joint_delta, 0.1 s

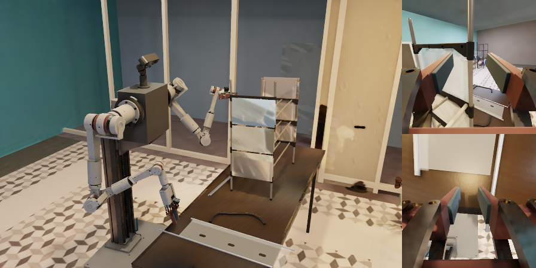R joints 91 -82 -105 -120 7 105 21, 277 -236 63, 24 4 -97, -3 -100 -4, 27. L joints 48 85 -121 -123 -89 99 20, 402 310 599, 42 -90 14, -90 -43 -5, 50. Camera 944 -1679 1114, -32 88 -34, 94 34 0

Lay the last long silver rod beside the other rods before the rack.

R463520531462480510522501 L500500500500500500500501
